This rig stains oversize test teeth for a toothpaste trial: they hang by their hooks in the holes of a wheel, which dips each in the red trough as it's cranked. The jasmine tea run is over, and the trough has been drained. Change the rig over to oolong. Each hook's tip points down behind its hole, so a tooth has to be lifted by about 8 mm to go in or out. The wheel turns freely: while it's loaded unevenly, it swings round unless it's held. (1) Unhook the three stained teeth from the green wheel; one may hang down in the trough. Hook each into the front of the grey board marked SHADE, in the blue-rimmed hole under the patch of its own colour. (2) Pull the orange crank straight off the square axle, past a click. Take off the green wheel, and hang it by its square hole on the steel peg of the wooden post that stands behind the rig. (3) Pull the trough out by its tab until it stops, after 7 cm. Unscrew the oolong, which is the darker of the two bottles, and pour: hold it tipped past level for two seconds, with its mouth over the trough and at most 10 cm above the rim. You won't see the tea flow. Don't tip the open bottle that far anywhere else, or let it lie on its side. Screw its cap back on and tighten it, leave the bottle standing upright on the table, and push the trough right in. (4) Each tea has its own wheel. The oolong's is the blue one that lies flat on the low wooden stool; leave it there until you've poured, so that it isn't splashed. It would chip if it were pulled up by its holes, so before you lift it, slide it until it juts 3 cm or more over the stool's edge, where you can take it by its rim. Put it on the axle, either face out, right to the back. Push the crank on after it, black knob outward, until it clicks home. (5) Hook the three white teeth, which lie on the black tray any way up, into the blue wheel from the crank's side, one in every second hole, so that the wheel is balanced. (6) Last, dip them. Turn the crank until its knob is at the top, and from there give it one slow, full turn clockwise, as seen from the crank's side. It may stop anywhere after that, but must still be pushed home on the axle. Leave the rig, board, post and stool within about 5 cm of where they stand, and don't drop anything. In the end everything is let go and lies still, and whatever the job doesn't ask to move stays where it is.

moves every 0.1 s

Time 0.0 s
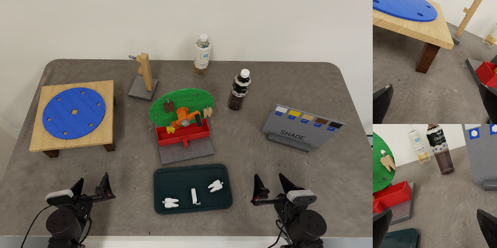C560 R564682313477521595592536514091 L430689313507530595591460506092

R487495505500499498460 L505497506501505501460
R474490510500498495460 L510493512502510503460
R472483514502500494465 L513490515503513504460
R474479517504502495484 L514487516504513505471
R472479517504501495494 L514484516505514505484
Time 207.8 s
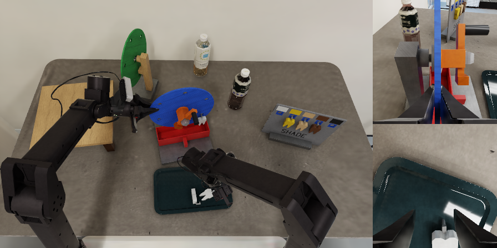C560 R530710312525596511543499410041 L479667361590537521523500403005

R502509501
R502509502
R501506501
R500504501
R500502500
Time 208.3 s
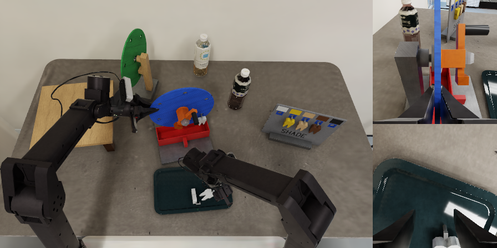C560 R530713312524596511543500410041 L479667361590537521523500403005

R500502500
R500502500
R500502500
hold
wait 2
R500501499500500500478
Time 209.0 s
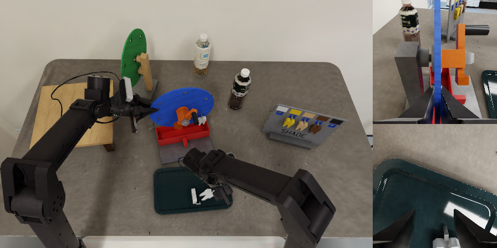C560 R530713313525596511543499410036 L479667361590537521523500403005

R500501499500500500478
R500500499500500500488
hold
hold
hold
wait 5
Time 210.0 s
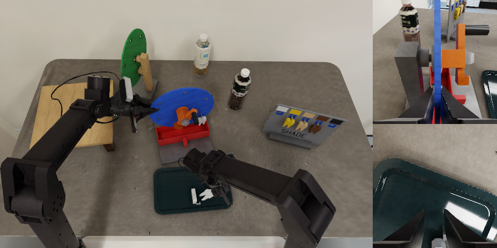C560 R530713312525596511543499410020 L479667361590537521523500403005

R498489499500499500522
R497478498500499500522
R490478492500498500512
R488486486
R488493486499498499500
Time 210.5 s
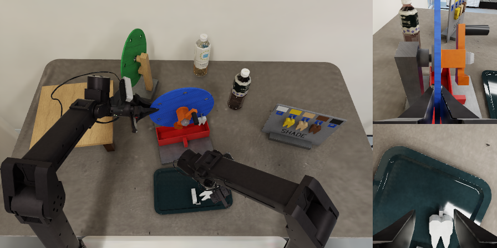C560 R526706309524596512547500412041 L479667361590537521523500403005

R491495490
R492497492
R493498492499500500500
R494498493
R494498495500499500500
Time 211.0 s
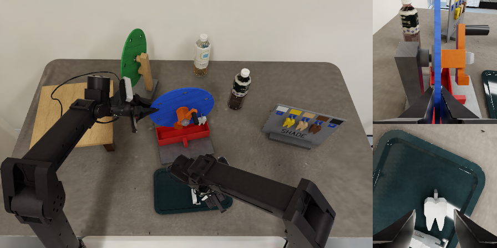C560 R522705305523596512548499412041 L479667361590537521523500403005

R494498495
R495498495
R496499496
R498500498
hold
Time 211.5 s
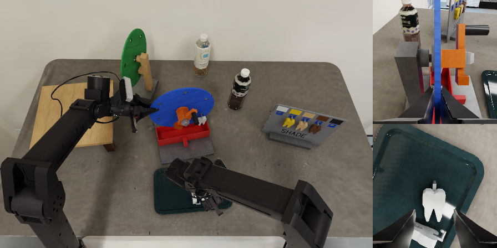C560 R520704304523596513549500413041 L479667361590537521523500403005

hold
hold
R503507501
R504512503500502499500
R504514504
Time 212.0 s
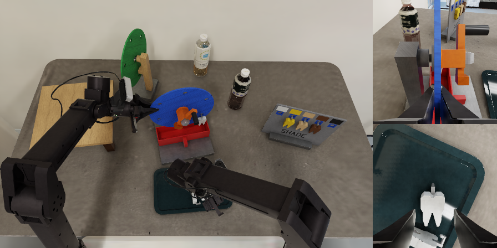C560 R521706304524596512548499412041 L479667361590537521523500403005

R503512505500502501500
R503510504
R502509503
R501508501
R501508502
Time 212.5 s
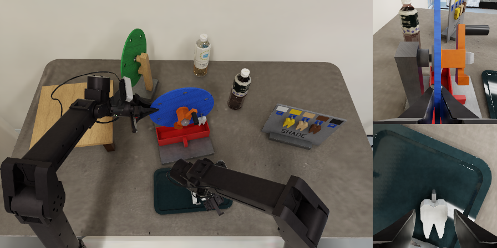C560 R522711305524596511546499411041 L479667361590537521523500403005

R502508502
R502507502
R501504501
hold
hold
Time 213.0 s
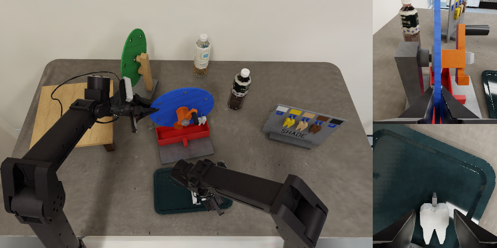C560 R523713305524596511546499411041 L479667361590537521523500403005

hold
R500501500500500500478
R500500500500500500478
R500500500500500500488
R500500500500500500491
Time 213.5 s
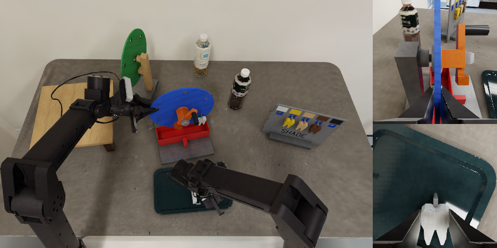C560 R523713305524596511546499411029 L479667361590537521523500403005

R500500500500500500491
R500500500500500500491
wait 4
R500483500
R500465500
R501471500496480497490
R503489498490460493490
R503500498487448491490
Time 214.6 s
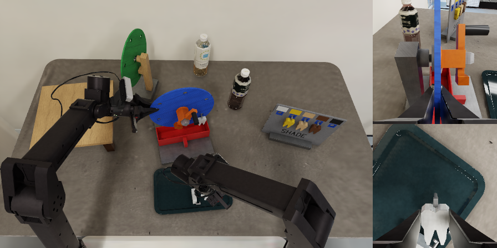C560 R523705305524597511570491429029 L479667361590537521523500403005

R500499500487445492490
R499498501487444493490
R499498500487444493490
R489494511497463496490
R478491521507482500490
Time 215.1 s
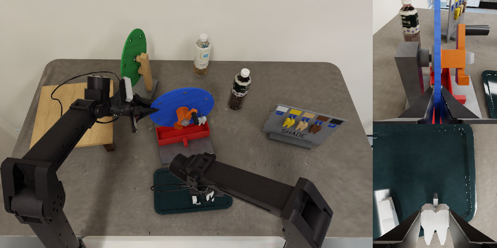C560 R521704307523596513597477496029 L479667361590537521523500403005

R480491521510493501490
R485493517509497501490
R488494515508498501490
R487493516510498502490
R486493516511498502490
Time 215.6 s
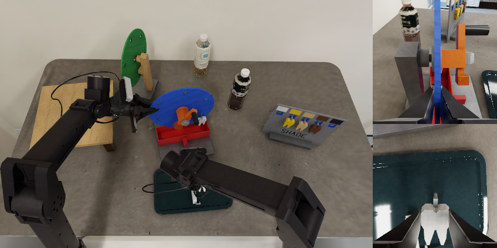C560 R514702314520594526598480499029 L479667361590537521523500403005

R485492517512498503490
R484492518513497503490
R483491519515497504490
R483490519517496504490
R482489520518496504490
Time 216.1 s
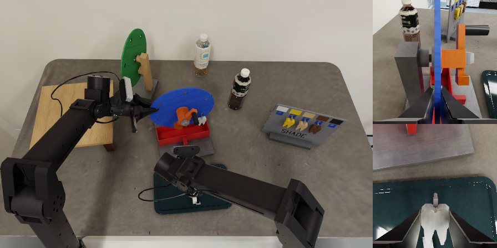C560 R508699320514588545599484500029 L479667361590537521523500403005

R481488521519496505490
R480488521521495506490
R479487522523495506490
R478485522524495506490
R478483523524495507490
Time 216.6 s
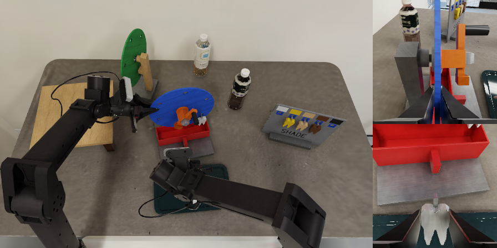C560 R500697329504571570599489506029 L479667361590537521523500403005

R481484520522495507490
R482484518519496506490
R483485516518497506490
R484486515517497506490
R485487514517497505490
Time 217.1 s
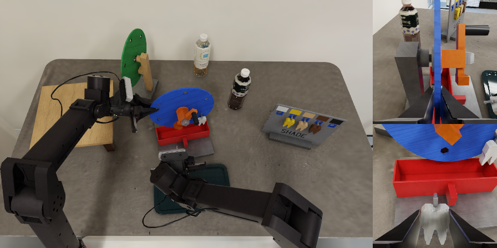C560 R494694335495553585599493510029 L479667361590537521523500403005

R484485514517496506490
R485485514517497506490
R486485515517497506490
R487485515518497506490
R486484515519497506490
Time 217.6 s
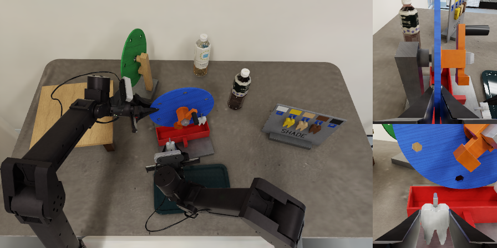C560 R487691342485528595598495517029 L479667361590537521523500403005

R485483515519496507490
R487483514517496507490
R489485511514496506490
R490486509511497505490
R491487508509497504490
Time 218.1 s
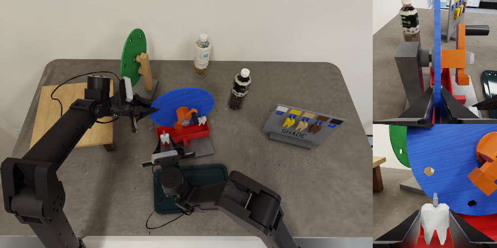C560 R483688347480509598598497520029 L479667361590537521523500403005

R492489507508498504490
R494492504505498503490
R496493504503498503490
R496494506503499503490
R496495507503499503490
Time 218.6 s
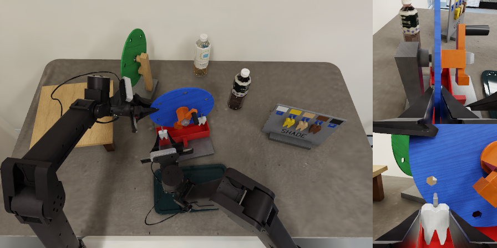C560 R481687350479502598598497521030 L479667361590537521523500403005

R496495506502499502490
R497494503
R497496501
R497497500
R497497500
R498497500
R498497500
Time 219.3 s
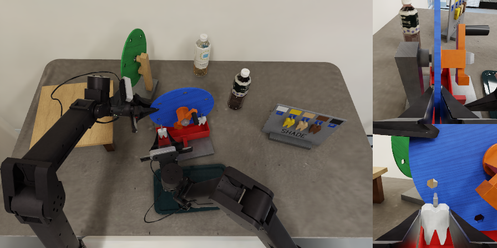C560 R481686351479501598598497521030 L479667361590537521523500403005

R498497500
R499498500
hold
hold
hold
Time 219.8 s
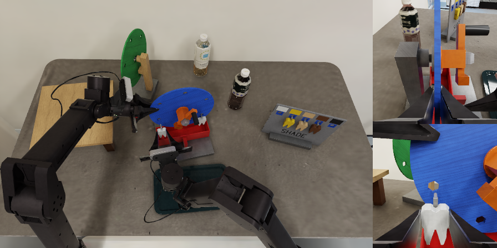C560 R481685351478500598598498522030 L479667361590537521523500403005

hold
R497498505
R495497510500499501490
R496499512
R497502512
R497502511
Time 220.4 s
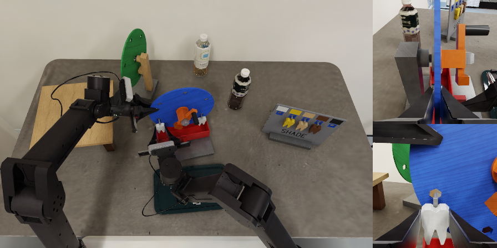C560 R479685356477500597597499523030 L479667361590537521523500403005

R497501510
R498501507
R499502504
R499502501
R500504501
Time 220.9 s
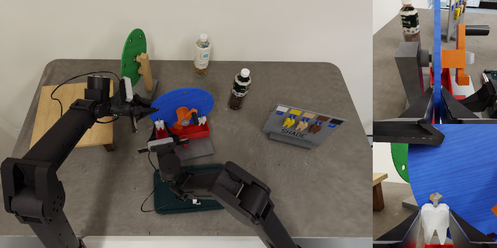C560 R478685358477500597597499523030 L479667361590537521523500403005

R500507500
R500506500
R500502499
R499501497
R499501497
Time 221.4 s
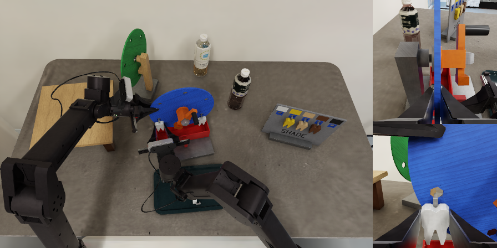C560 R478686358477500597597499523030 L479667361590537521523500403005

R499501497
R499502498
R499502498
R499502499
R499502499
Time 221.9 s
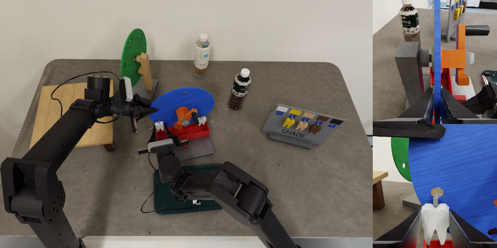C560 R478686358477500597597499523030 L479667361590537521523499403005

R499501499
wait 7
R500501500500500500514 L500501500501500500534
R500501500500500500513 L500501500501500500534
R501500500500500500509 L505501492497503498524
R503497503 L514504482493507496506
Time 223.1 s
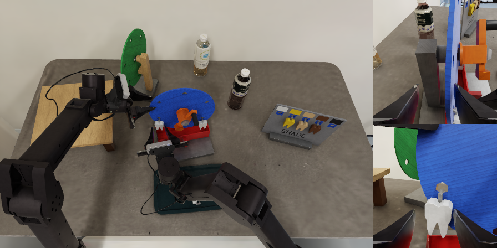C560 R477687357477501597597498523041 L476666365588539528528506404038

R503497503 L513504483493507496500
R502497502 L507503489495504497500
R501497501 L503503494497502499500
R504497490 L489496492
R508498480500499502500 L475490488500502500500
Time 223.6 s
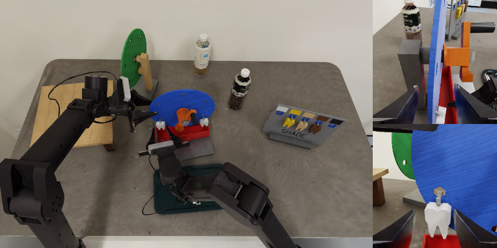C560 R479687355476501597597499524041 L476666361590538522524499403038

R505498482 L478489491
R513498483497497504500 L489491482505505503500
R525499482493496505500 L496492471507509506500
R524498484493496506500 L496492471507509505500
R523500483492494506500 L498494470507509506500
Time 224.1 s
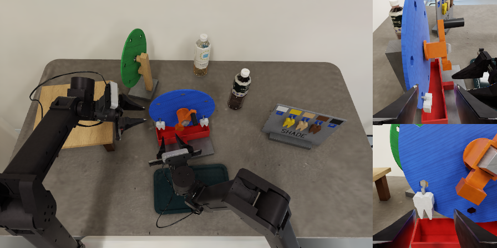C560 R488686346472506596596507528041 L470662351590541517515508401038

R525503479491493506500 L499494468508510507500
R525501479491493507500 L499495467507510507500
R525501478491493507500 L498497467507509508500
R527501477491492507500 L497497465507509508500
R526501479491493507500 L497496467507509508500
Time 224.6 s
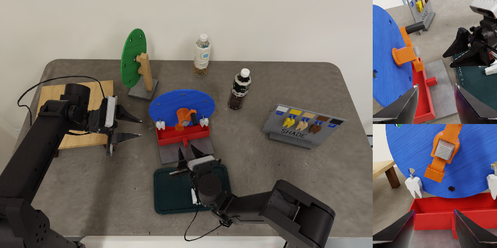C560 R502685336460515591591522536041 L469658337587548510499522403038

R525501479491493507500 L497497467507510508500
R526502477491492507500 L498498465507510509500
R525502478491493506500 L498498466507510508500
R525501478491493506500 L497497467507509508500
R527502477490492506500 L496497468506509508500
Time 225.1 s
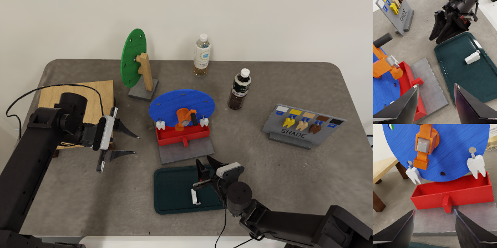C560 R515684325449521583583538541041 L468655322582557504481534408038

R528502476489492507500 L497497467506509508500
R516503484492494504500 L498499477504506505500
R517503484492494504500 L498499475504507506500
R524500480491494506500 L498499469506509508500
R524501480491494506500 L498498468506509508500
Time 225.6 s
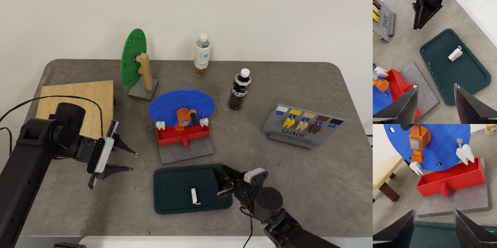C560 R527682317440525576574552542041 L468653310577564500466542416038

R524502479488493505500 L500502470506511509500
R527499478487493506500 L503507470505513511500
R517501483490494504500 L502506479503509508500
R511501486492494504500 L506511485503509508500
R513495488493496505500 L511517486503512511500
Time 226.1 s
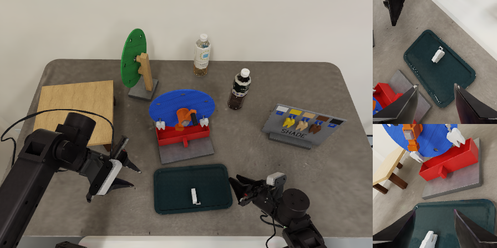C560 R538682310433530568567565537041 L471656299568573493446543427038

R515491488494496505500 L517524492503514512500
R515493487493495505500 L520528499502513512500
R509496490496495503500 L513521502501507509500
R501497493499496501500 L513520505501506508500
R498496497 L517524506500508509500
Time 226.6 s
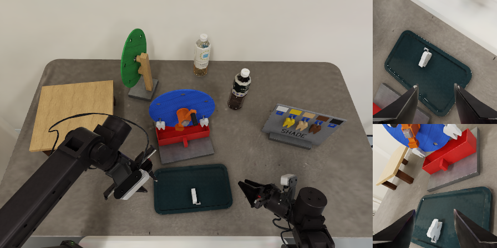C560 R543681306429532562561572533041 L480667299554583482428534440038

R499495499 L519525507500509509500
R499496500503499500500 L519524508501510509500
R499496500503499500500 L520524508501511510500
R499497500 L518525508501510509500
L518525508501510509500
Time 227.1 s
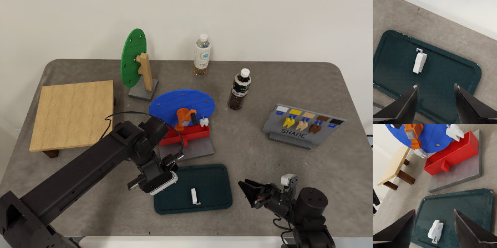C560 R543680306428531562561571535041 L490680303538589474414523454038

L519525508501511509500
L518524507501510509500
L518524507501510510500
L518524507501511510500
L515524505500510510500
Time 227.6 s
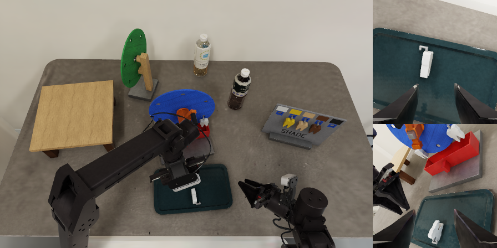C560 R543680306428530562561571535041 L501693307521593470406511469038

L506515502499506507500
L504511502499505506500
L506510502500506506500
L506512501500506506500
L503509500499505505500
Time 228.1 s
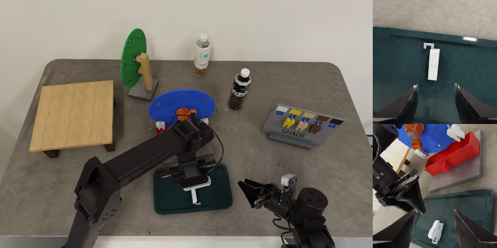C560 R543680306428530562561571535041 L506699309512594469403505478038

L501507501499503505500
L500506500499503505500
L500506499499503504500
L500506499499503504500
L500506500500503504500
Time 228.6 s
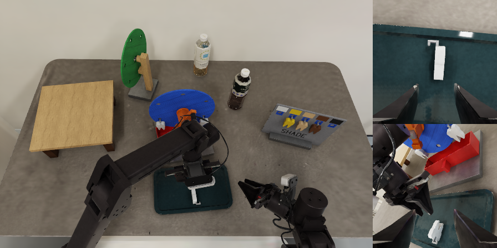C560 R543680306428530562561571535041 L509702310508595468402502481038

L499504499500503504500
L498502498499502503500
L496500498499501503500
L495500498
L495500498
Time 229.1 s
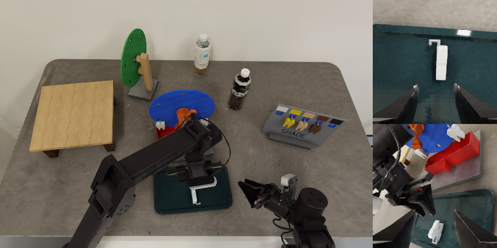C560 R543680306428530562561571535041 L509703310506595468401500483038

L496500498
L497500498
L498500499
hold
hold
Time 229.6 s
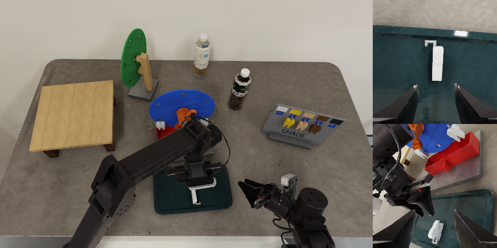C560 R543680306428530562561571535041 L508703309504595468401498483038

hold
hold
L501510497500501500490
L501518494500502500490
L502517495500502499494
L502514497
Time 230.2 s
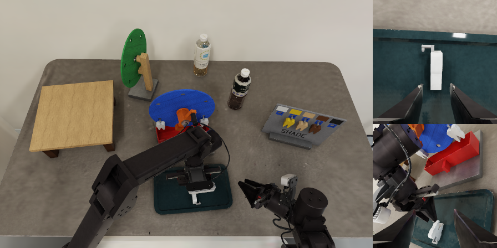C560 R543680306428530562561571535041 L508708307503594467401498486029

L502512498
L502510497501501499500
L502507498
L502507498
L501507499
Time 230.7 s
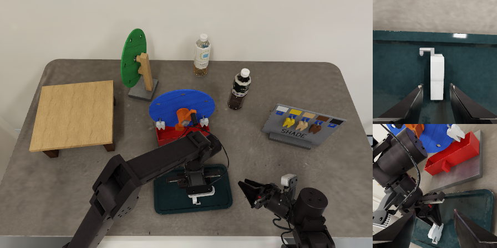C560 R543680306428530562561571535041 L508712306503595468401498487029

L501507498
L501507498
L501505499
L501503500
hold
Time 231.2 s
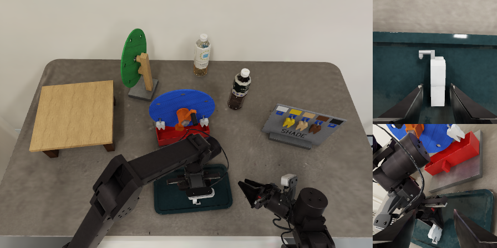C560 R543680306428530562561571535041 L509714305503595468401499487029

hold
hold
L500501500500500500478
L500501500500500500478
L500501500500500500489
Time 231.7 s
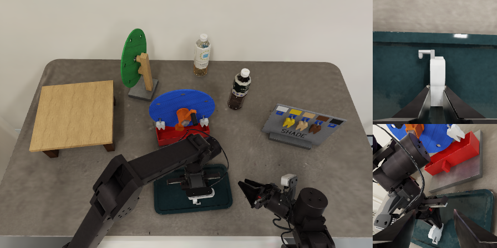C560 R543680306428530562561571535041 L509714305503595468401499487013

L500500500500500500494
L500500500500500500495
L500500500500500500495
hold
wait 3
L500485500
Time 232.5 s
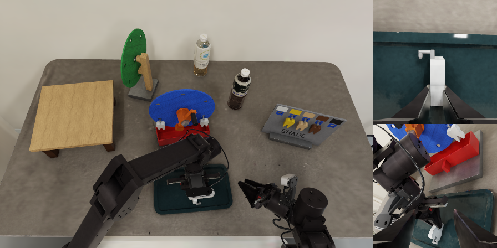C560 R543680306428530562561571535041 L509714305503595468401499487013

L500470500
L500470499
L499482498498480507490
L498494498497460514490
L499497499497449517490
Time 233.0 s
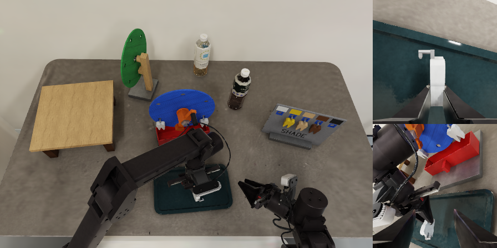C560 R543680306428530562561571535041 L509706306503595468410489459013

L500498500497446517490
L501498500497446517490
L501498500497445517490
L498494501499459506490
L496490503503472495490
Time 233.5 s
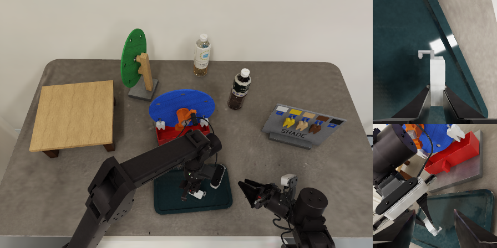C560 R543680306428530562561571535041 L507707305503595468462472412013

L498486506505480487490
L500486507506483485490
L501488505506484485490
L501487506506484485490
L502486507506484484490
